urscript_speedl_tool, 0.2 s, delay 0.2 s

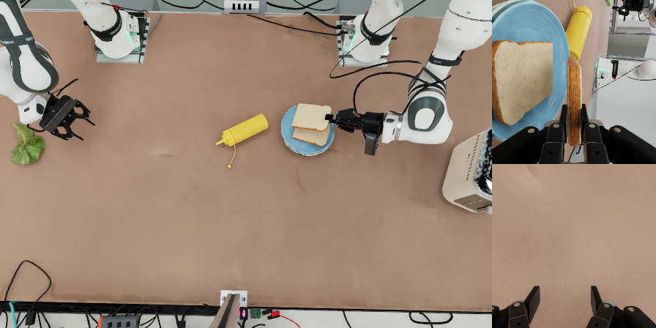R -573 970 449, 36 92 -15, -55 8 -83, 62. L 292 926 477, -90 33 30, -33 -94 6, 16. Camera 1051, 0 95 32, 100 0 0

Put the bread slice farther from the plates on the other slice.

speedl(in_tool([-0.102, 0.093, -0.039, -0.15, -0.05, 0.27]), a=5) # right
rq_move(76) # right
speedl(in_tool([0.000, -0.029, 0.009, 0.00, 0.01, 0.01]), a=5) # left
rq_move(209) # left
